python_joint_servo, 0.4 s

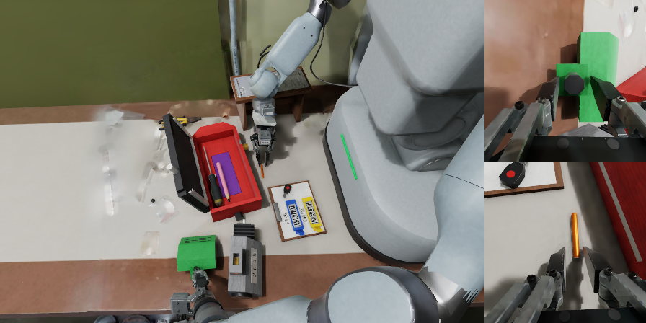R joints -59 49 -20 79 -9 0 -39, 268 -121 14, 5 55 -83, 100 -1 6, 22. L joints 18 -53 63 -33 -101 31 39, 509 259 49, 26 -63 -73, 1 -76 65, 37. Camera 379 439 911, -3 -54 -84, -100 8 -1
right.servo_j([-1.023, 0.854, -0.342, 1.376, -0.159, -0.006, -0.689])
right.gripper.move(0.022)
left.servo_j([0.310, -0.917, 1.102, -0.573, -1.769, 0.543, 0.678])
left.gripper.move(0.037)

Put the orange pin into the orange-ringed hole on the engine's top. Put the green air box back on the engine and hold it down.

right.servo_j([-1.020, 0.863, -0.345, 1.362, -0.164, -0.002, -0.683])
right.gripper.move(0.018)
left.servo_j([0.287, -0.921, 1.181, -0.568, -1.823, 0.526, 0.687])
left.gripper.move(0.032)
